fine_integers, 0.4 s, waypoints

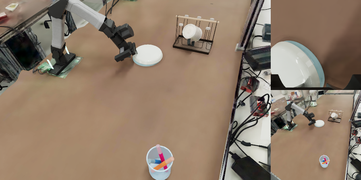R 406 198 39, 38 20 -90, -81 -40 -43, 47. Camera 880 -616 768, -34 57 -75, 90 42 -10
40600,19844,3885,-23324,14349,-3128,4681

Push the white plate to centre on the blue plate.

39809,19288,3659,-23572,14474,-3022,4630
